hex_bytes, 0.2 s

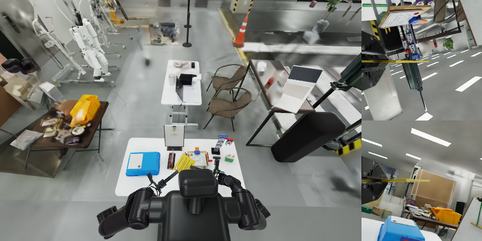R 110 1136 415, -95 -12 29, -3 96 29, 4. L -13 1144 379, 80 -15 58, 4 -95 -30, 23. Camera 1420, 1 79 62, 100 -2 0

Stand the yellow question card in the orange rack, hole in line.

800800800800800800FFF7FF800831800800800C51
